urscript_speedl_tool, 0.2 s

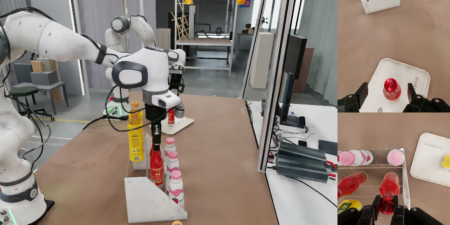R -44 461 767, 0 100 0, 9 0 -100, 27. L 27 557 1593, -19 79 -59, -95 0 30, 67. Camera 778, 0 39 92, 100 0 0

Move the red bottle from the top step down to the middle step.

speedl(in_tool([0.005, 0.000, 0.017, 0.00, 0.00, 0.00]), a=5) # right
rq_move(255) # right
speedl(in_tool([-0.009, 0.001, 0.023, -0.01, -0.01, 0.00]), a=5) # left
rq_move(60) # left
